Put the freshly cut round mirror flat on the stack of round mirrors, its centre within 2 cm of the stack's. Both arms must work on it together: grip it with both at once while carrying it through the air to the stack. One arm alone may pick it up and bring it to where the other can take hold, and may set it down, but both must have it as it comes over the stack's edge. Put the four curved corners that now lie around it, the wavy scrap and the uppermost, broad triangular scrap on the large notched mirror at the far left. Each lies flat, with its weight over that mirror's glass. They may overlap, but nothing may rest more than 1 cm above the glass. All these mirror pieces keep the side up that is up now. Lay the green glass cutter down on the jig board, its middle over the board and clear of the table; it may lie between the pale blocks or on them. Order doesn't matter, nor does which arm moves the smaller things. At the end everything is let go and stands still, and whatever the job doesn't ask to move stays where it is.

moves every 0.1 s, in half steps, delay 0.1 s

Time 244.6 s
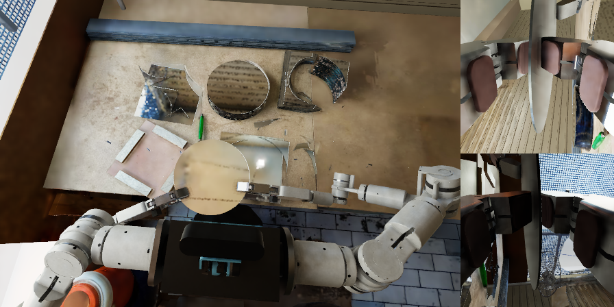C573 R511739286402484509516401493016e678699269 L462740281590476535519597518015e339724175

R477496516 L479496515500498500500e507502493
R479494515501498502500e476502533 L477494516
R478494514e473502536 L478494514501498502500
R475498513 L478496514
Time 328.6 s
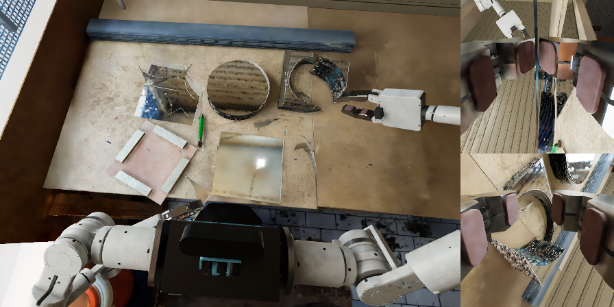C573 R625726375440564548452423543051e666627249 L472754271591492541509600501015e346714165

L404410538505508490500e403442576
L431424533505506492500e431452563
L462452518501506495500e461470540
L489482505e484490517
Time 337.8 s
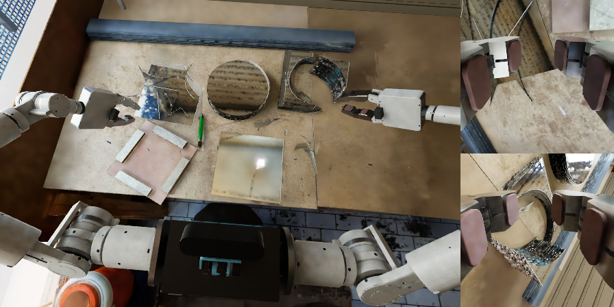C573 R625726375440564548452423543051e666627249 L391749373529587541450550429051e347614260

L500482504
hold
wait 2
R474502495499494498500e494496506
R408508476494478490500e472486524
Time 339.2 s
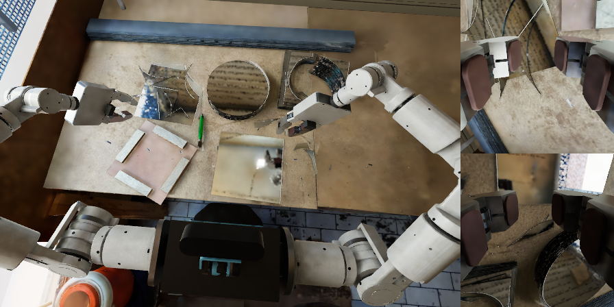C573 R561739346464593501407464503051e634617270 L391742374529586542450552430051e347613256

R495502499
hold
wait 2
R494506506499500503500
R489512516500500507500
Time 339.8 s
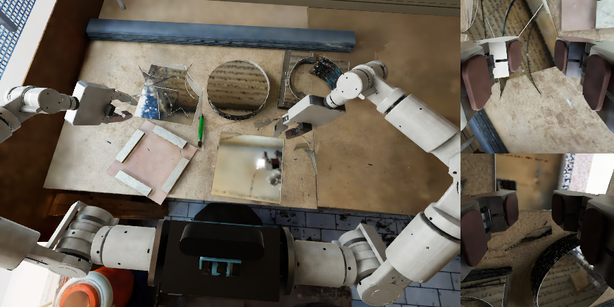C573 R560740345465594500406465501051e632618272 L391742374529586542450552430051e347613256

R487516517498500508500
R487516517498500508500
R485516518501500509500
R488516519501500509500
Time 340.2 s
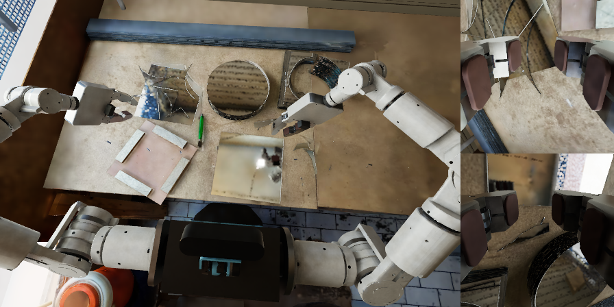C573 R558743349460592499408460501051e633622276 L391742374529586542450552430051e347613256

R487516517498500508500
R492510510
R492510510499500505500
R487514517501500509500
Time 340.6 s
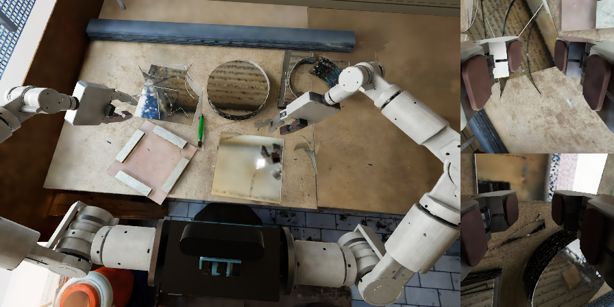C573 R555746352455589499411455501051e635626280 L391742374529586542450552430051e347613256

R488518519501500509500
R488516519498500508500
R485516518498500508500
R485516518501500509500
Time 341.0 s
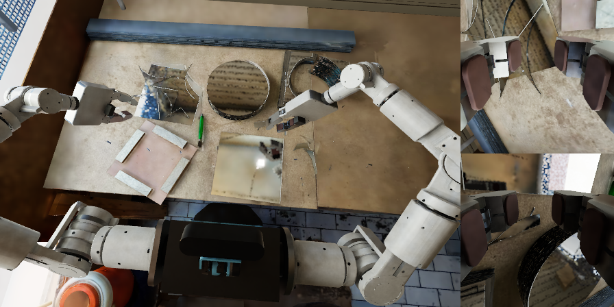C573 R552749356449586499414449501051e637631283 L391742374529586542450552430051e347613256

R487516517501500509500
R493510511
R493510511499502505500
R489512516498500508500
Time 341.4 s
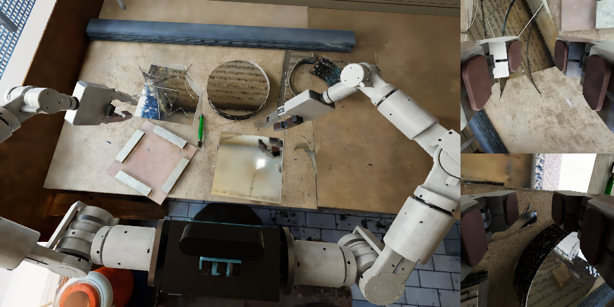C573 R550752359445583499417445501051e638636287 L391742374529586542450552430051e347613256

R487516517498500508500
R485516518501500509500
R487516517501500509500
R487518517498500508500
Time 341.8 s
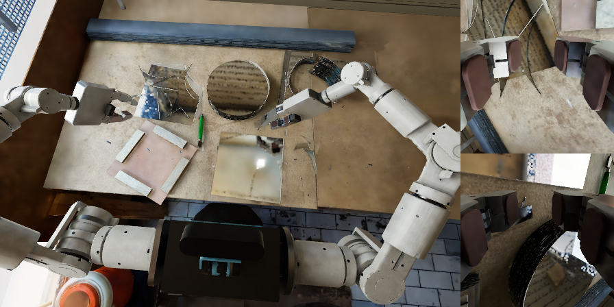C573 R547755363440580499420440501051e639642290 L391742374529586542450552430051e347613256

R485518518498500508500
R490510511
R493510511499500505500
R489514516501500509500
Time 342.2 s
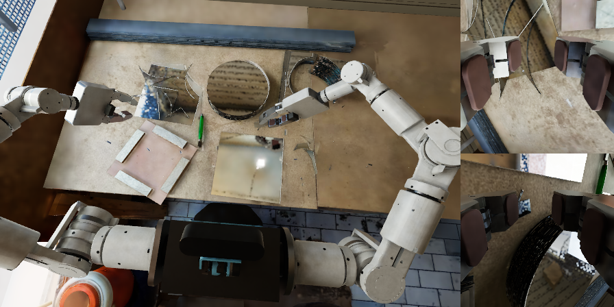C573 R545757367435576498424435502051e639648294 L391742374529586542450552430051e347613256

R485516518501502509500
R485516518498500508500
R487516517498500508500
R487518517499500510500
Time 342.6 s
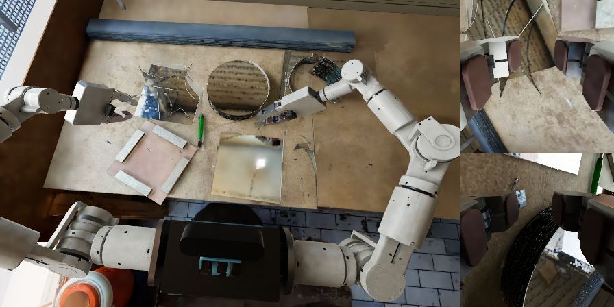C573 R543760371431572499428431502051e639655297 L391742374529586542450552430051e347613256

R484518517501500509500
R491512512
R497514502
R500524500
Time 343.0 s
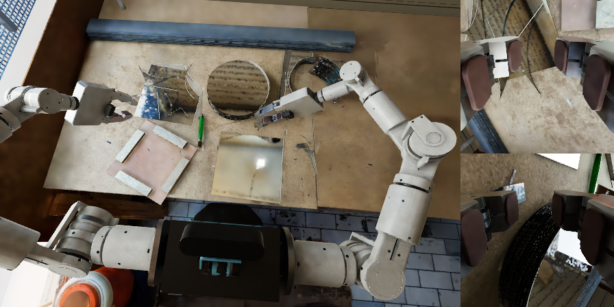C573 R540764374427569499431427502051e638660299 L391742374529586542450552430051e347613256

R499526498
R499524498
R513512502
R524504504
